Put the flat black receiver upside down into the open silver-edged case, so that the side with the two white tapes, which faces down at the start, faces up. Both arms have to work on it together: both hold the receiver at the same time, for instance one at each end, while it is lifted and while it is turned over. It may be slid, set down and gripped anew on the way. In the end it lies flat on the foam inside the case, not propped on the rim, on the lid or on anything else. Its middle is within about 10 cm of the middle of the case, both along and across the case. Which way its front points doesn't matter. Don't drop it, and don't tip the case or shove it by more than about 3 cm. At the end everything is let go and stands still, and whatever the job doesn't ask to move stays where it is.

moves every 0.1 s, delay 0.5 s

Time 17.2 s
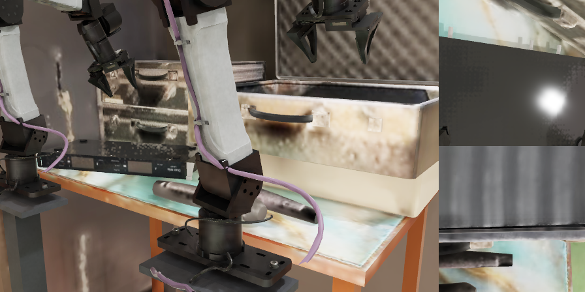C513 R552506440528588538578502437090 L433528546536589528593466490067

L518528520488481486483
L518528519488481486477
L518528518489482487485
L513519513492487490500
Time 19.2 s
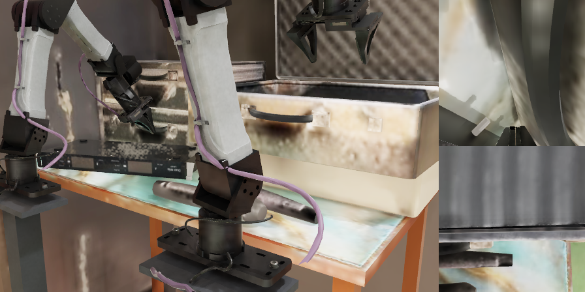C513 R552506440528588538578502437090 L450560565552582524560444557000

L502503497497500499500
L502503497497500499500
L502503497497500499500
L501503497
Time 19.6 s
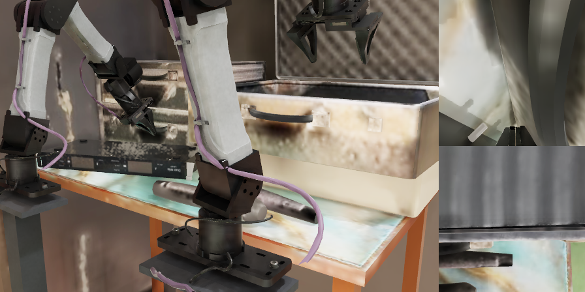C513 R552506440528588538578502437090 L450561565553581524558444559000

L501503497
L501503497
L502503497
L502503497
L501503497
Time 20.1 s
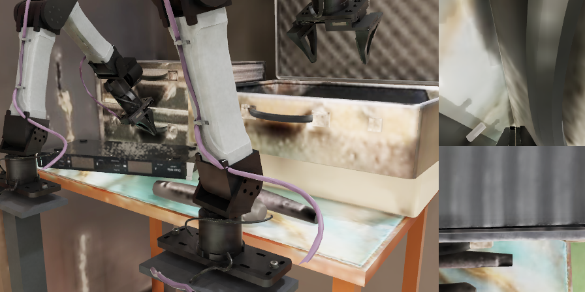C513 R552506440528588538578502437090 L450561565553581524558444559000

L501518499
L502532501
L502541500
L501542498
L498530494498501500500
L495521490498501500500
L486518475494502504500
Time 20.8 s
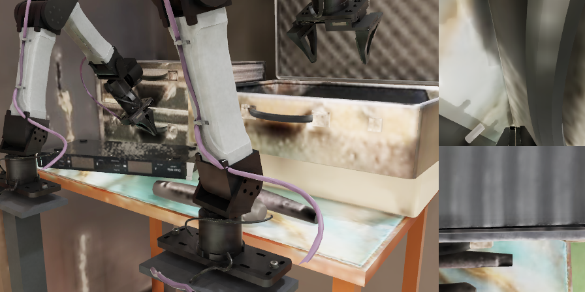C513 R552506440528588538578502437090 L451563566554581524557444559000

L477520460489502507500
L469522448484502511500
L462525436479501515500
L466528440478501515500
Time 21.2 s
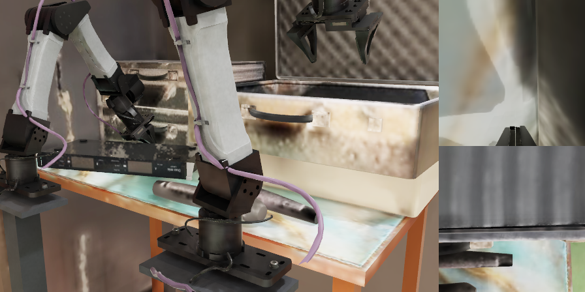C513 R552506440528588538578502437090 L451573566554581523557444560000

L463532432474500518500
L466534437474500517500
L468534440475500516500
L468535442475499516500
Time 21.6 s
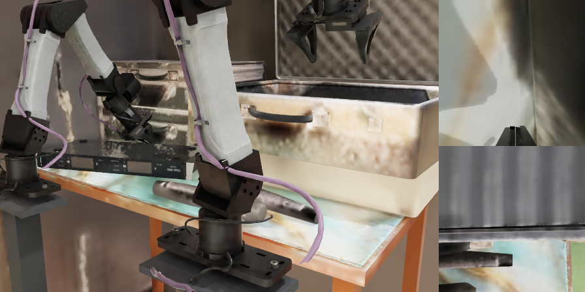C513 R552506440528588538578502437090 L449571564555579527557441557000

L468535440473493518500
L468535441473493518500
L469536443474494517500
L469536441472490518500
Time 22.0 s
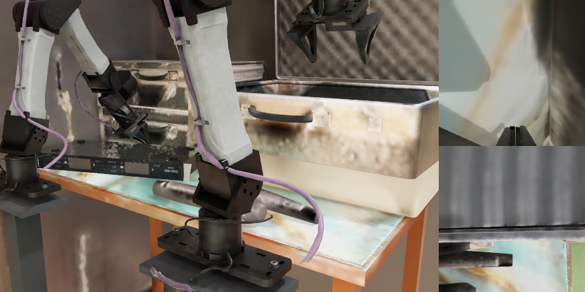C513 R552506440528588538578502437090 L447570560553581526558443559000

L470536441473492518500
L470536441474494517500
L471535442475497516500
L472535442475499515500
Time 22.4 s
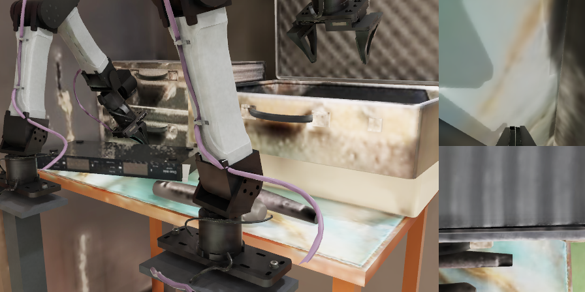C513 R552506440528588538578502437090 L445570559550583526556446563000

L471535440473493517500
L471535440473493517500
L472535440473495516500
L472535441474498515500
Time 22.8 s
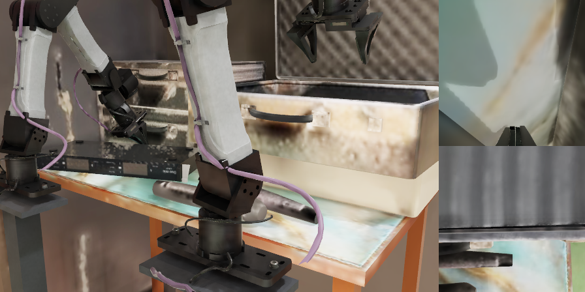C513 R552506440528588538578502437090 L445570559546584528552449568000

L473535441474500514500
L473535441475501514500
L473535441475501515500
L473535441475501515500
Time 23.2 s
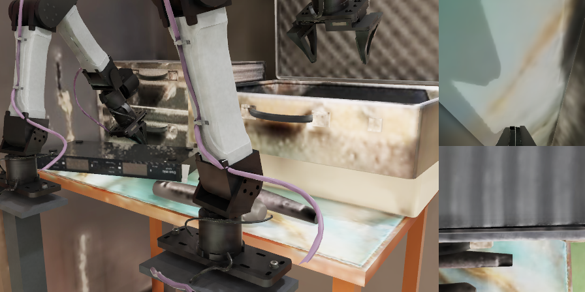C513 R552506440528588538578502437090 L444570558543585529549451572000

L473535441475501515500
L473535441475501514500
L473535441475501514500
L474535441475501514500
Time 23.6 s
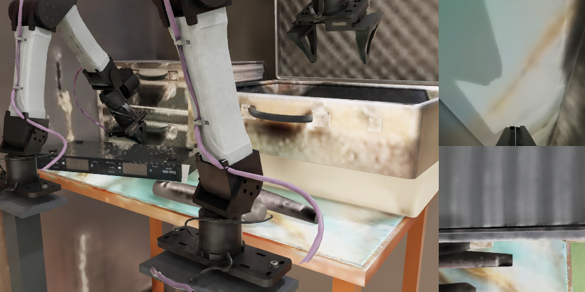C513 R552506440528588538578502437090 L444570558543586529547451573000

L474535441475502514500
L473535442475502514500
L500500500500500500500
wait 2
L498502498
L494505500493505502500
L490508503487509502500
L489510503482511502500
L487511500479510502500
L488512490476506502500
L490512484474503502500
L487512479475500504500
L485511477476499505500
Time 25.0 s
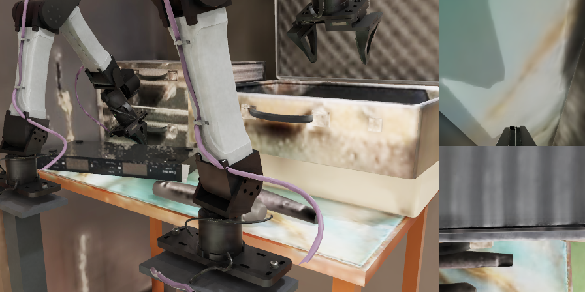C513 R552506440528588538578502437090 L443571562543588522551457575000

L477509467478499508500
L471507460481499510500
L474506463485500509500
L471505460485500511500
